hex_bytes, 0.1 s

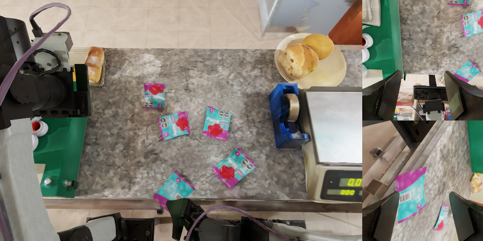R -17 727 -1, -82 56 8, -48 -77 42, 76. L -240 470 218, -2 86 50, 100 2 0, 65. Camera 800, 0 93 36, 100 1 0

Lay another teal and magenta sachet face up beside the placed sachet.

82980181F7AB82E7FE2108008008008008008003D7
